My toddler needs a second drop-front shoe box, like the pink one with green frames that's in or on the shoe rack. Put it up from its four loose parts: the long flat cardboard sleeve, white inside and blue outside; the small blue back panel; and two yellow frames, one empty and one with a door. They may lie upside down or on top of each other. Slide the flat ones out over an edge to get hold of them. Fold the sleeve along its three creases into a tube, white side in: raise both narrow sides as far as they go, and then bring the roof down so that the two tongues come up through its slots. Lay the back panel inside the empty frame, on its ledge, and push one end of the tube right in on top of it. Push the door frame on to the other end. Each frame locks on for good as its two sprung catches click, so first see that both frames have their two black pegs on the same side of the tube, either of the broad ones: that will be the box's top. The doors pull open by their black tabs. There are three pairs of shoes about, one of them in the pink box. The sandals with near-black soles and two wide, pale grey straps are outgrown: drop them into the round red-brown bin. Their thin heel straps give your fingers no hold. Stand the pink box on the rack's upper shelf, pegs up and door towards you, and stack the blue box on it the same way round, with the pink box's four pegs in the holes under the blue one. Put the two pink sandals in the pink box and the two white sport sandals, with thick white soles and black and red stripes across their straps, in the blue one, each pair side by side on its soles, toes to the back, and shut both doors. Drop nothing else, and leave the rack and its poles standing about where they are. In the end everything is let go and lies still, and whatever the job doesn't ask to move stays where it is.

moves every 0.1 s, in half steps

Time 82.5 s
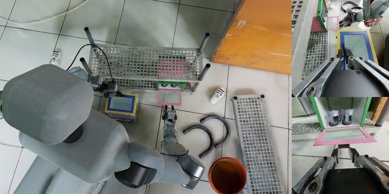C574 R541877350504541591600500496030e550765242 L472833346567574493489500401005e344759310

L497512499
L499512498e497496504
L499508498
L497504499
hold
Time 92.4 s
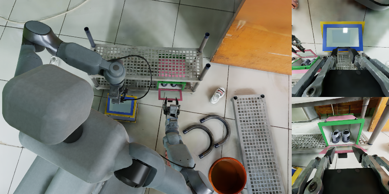C574 R542856353503540592600500496056e554758226 L468821339499600490401500510030e387726377

R523562488e462538509 L498468462493502499500e514458518
R524556490502504499500 L496472463493502499500
R520546496 L495478457492500502500
R517540502 L495480453492500502500e516478509
R518510525502500499500 L496484450491502500500e519474510
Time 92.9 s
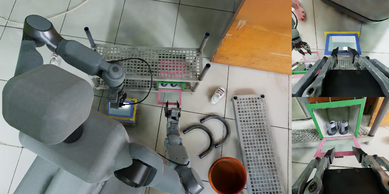C574 R545867353504539592600500495056e546765229 L468815328498599483401500510029e391721379

R514490543e486514516 L494490458494502501500
R511482546504502498500e486512512 L492498455494500501500
R509482538 L493502449493502499500
R506490524 L492506452491502500500e518492504
R509488520 L493506461492500502500e521488505
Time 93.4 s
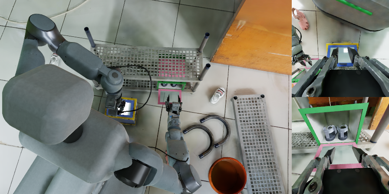C574 R546865361505538593600500495056e545767233 L466815316498597476401500511028e394720380

R504492512 L495506482
R501496506 L496504484
R502498504 L499502489
R504498503e492504498 L499502494
R505498502e492504498
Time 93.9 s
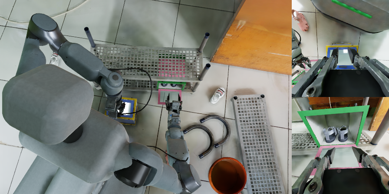C574 R547864362505537593600500495056e544768233 L466815314497597476401500511028e395719380

hold
hold
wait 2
R501502511
R502504524
R503502539
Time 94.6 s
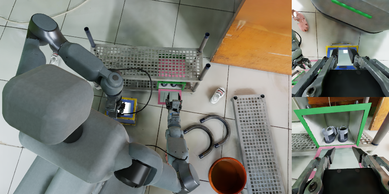C574 R547865365505537593600500495056e543769235 L466815314497597476401500511028e395719380

R504502546
R505504543
R506504540
R505504536
R504502534e482512526
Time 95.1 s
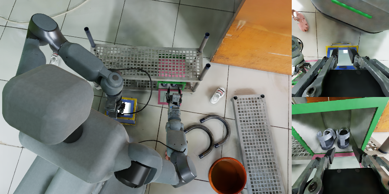C574 R547866375505537593600500495056e541771243 L466815314497597476401500511028e395719380

R504502532e484512525
R507502530
R507502526
R506500524
R504500516
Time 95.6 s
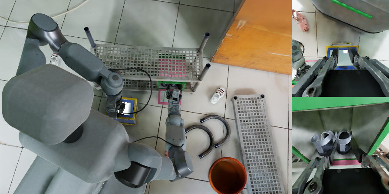C574 R547866381505537593600500495056e538773248 L466815314497597476401500511028e395719380

R504498512
R502500508500500500460
R501498506500500500460
R501498502500500500460
R501498502500500500460
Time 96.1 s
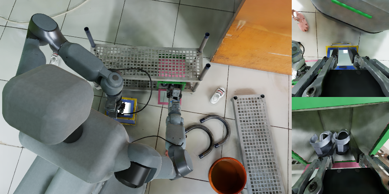C574 R548867382505537593600500495048e538773250 L466815314497597476401500511028e395719380

R501498502502500499460
hold
hold
hold
hold
R500492491
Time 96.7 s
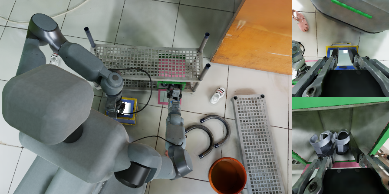C574 R548866382505537593600499495048e538773248 L466815314497597476401500511028e395719380

R498484479
R496482454
R494482438
R492484425
R490484422
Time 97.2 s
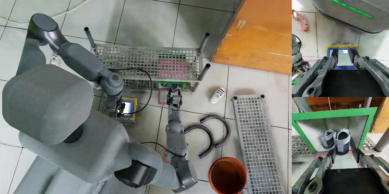C574 R547863368505537593600499494048e542769235 L466815314497597476401500511028e395719380

R490484417
R492482413e503476421
R500478407e500470416
R505474402499504503490
R518468398499512503490
